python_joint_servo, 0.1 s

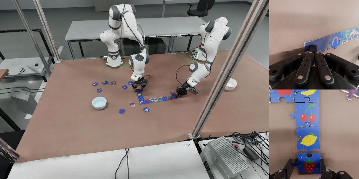R joints 35 24 -10 -133 12 156 10, 468 -318 18, -1 0 -100, 9 -100 0, 54. L joints -20 56 -22 -87 -29 157 -6, 588 7 16, 1 -57 -82, 1 -82 57, 0. Camera 1492 -486 987, -73 9 -68, 12 99 0
right.servo_j([0.604, 0.416, -0.172, -2.327, 0.209, 2.721, 0.166])
right.gripper.move(0.054)
left.servo_j([-0.353, 0.975, -0.382, -1.519, -0.504, 2.737, -0.102])
left.gripper.move(0.000)

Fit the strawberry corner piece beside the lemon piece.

right.servo_j([0.609, 0.413, -0.177, -2.321, 0.202, 2.716, 0.171])
right.gripper.move(0.013)
left.servo_j([-0.356, 0.987, -0.380, -1.509, -0.503, 2.738, -0.103])
